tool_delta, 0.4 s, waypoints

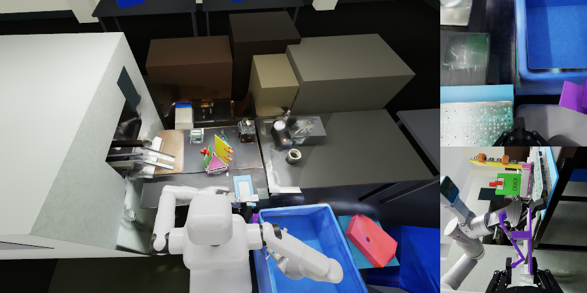R 181 1273 217, -63 -4 78, 2 100 7, 27. L 158 1310 347, 57 82 5, 9 -1 -100, 0. Camera 1330, -1 85 53, 100 2 0

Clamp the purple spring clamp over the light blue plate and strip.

R500500500500500500473 L500497500500500500500
